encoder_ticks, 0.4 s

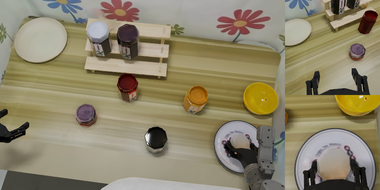R joints -44 24 -1 -125 32 39 -19, 291 -268 42, 64 0 -77, 0 -100 0, 72. L joints 46 18 -59 -119 -14 28 -68, 255 432 191, 75 -31 -59, -38 -93 1, 72. Camera 125 44 892, 34 4 -94, 12 -99 0
1553,2324,2038,627,2413,2488,1834,72,2567,2254,1379,689,1892,2367,1276,72

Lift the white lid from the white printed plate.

1557,2305,2004,593,2384,2514,1780,72,2567,2254,1379,689,1892,2367,1276,72
